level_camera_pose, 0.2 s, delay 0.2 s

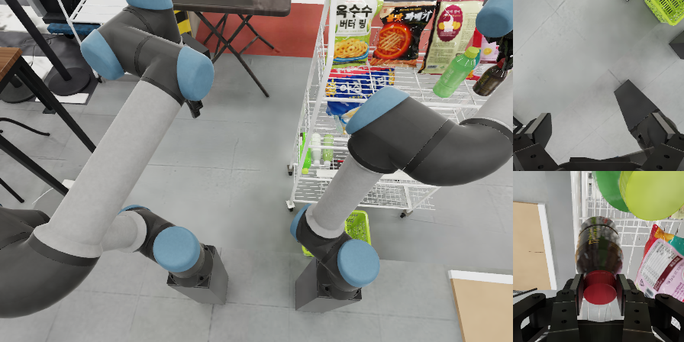R 713 526 676, 43 90 1, 2 -2 100, 30. L -187 561 532, 3 100 1, 69 -1 -73, 85. Camera 701, 0 86 51, 100 0 0
R678631419543590501502498600030 L453640383503600501569499427085

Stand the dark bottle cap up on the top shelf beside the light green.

R679637424539592501501498600000
